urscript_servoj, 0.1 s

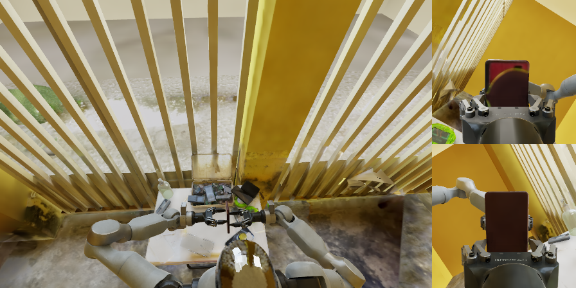R joints -61 41 2 107 59 -20 -58, 330 -16 263, 3 100 0, 88 -2 -48, 79. L joints 154 32 -73 -105 -102 -21 51, 342 -10 284, -3 -100 1, -87 3 49, 80. Camera -52 56 1333, 65 -4 -76, -9 -100 -3
servoj([-1.0665, 0.7139, 0.0350, 1.8611, 1.0351, -0.3558, -1.0038]) # right
rq_move(57) # right
servoj([2.6913, 0.5626, -1.2702, -1.8355, -1.7875, -0.3705, 0.8950]) # left
rq_move(54) # left

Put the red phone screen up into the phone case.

servoj([-1.0669, 0.7142, 0.0353, 1.8615, 1.0361, -0.3564, -1.0064]) # right
rq_move(158) # right
servoj([2.6833, 0.5331, -1.2629, -1.8217, -1.7825, -0.3589, 0.9336]) # left
rq_move(23) # left
